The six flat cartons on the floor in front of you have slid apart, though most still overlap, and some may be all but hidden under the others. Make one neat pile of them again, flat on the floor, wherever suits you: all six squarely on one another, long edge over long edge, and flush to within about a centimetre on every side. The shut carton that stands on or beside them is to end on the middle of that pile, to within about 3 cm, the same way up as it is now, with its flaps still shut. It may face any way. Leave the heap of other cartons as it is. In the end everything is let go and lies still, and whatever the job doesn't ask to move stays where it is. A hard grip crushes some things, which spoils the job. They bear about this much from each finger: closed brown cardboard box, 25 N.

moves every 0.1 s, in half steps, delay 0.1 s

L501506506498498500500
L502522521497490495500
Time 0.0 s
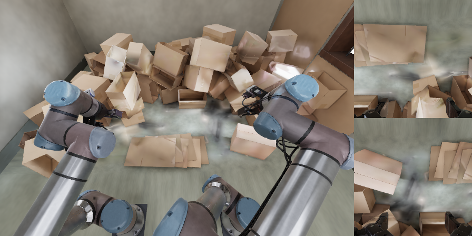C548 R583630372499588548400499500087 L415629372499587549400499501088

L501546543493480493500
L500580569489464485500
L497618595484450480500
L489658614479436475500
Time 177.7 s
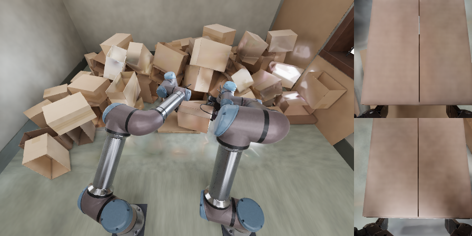C548 R563712444481598507535500594087 L498713468519598493466500406088

R452502523 L459498522
R452502523 L459498522
R452502523 L459498522
R452504523 L459498522
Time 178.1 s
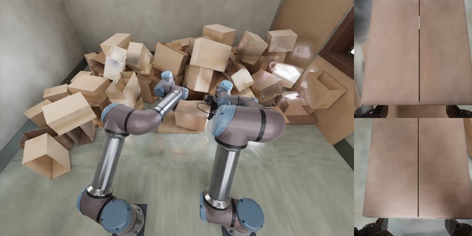C548 R558712447481598507535500594087 L493713471519598493466500406088

R452504525 L459500522
R452504525 L459500522
R452504523 L459500522
R452502523 L459500522
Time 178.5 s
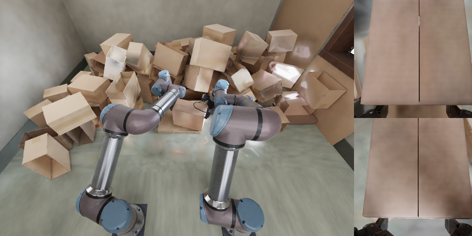C548 R552712450481598507535500594087 L487713473519598493466500406088

R452502523 L459498522
R452502523 L459498522
R452504523 L459498522
R452504523 L459500522
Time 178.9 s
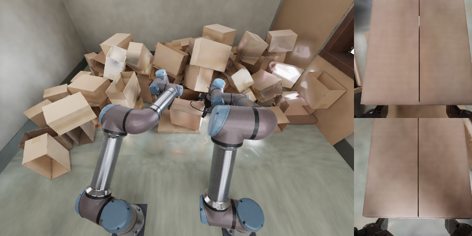C548 R547712452481598507535500594087 L482713476519598493466500406088

R452504523 L459500522
R452504525 L459500522
R452504523 L459500522
R452504523 L459500522
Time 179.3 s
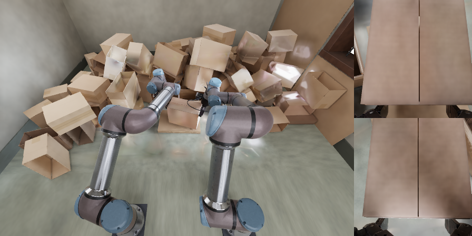C548 R542712455481598507535500594087 L477713479519598493466500406088

R452502523 L459500522
R452502523 L459500522
R452502523 L459500522
R455510521 L463504521
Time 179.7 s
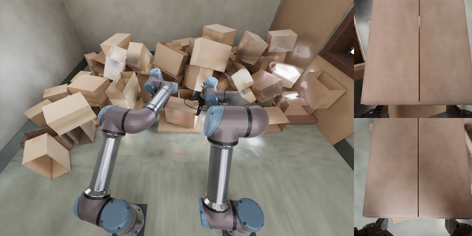C548 R537712458481598507535500594087 L472713482519598493466500406088

R459516520 L465510519
R469522514 L477518514
R478528510 L484524509
R484524507 L493520505
